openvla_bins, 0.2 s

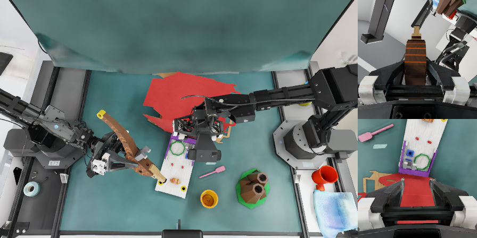R 42 60 780, -19 42 89, -98 -6 -18, 47. L -124 115 686, 94 33 -11, 29 -56 77, 36. Camera 906, -1 -42 -91

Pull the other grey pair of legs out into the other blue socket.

128 124 112 132 104 114 189 128 128 128 128 128 128 0
